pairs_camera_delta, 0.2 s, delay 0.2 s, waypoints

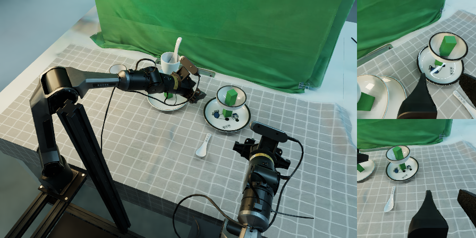R 233 75 781, 27 -24 93, 93 33 -18, 45. L 66 -103 979, 66 5 75, 52 69 -51, 58. Camera 875, 0 -62 -78

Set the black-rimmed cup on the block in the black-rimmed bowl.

R: position x=+0 y=+0 z=+1 rotation rx=+0.0 ry=-0.2 rz=-0.2 grip=+1 | L: position x=-127 y=-7 z=+25 rotation rx=+1.5 ry=-5.1 rz=-5.3 grip=+1
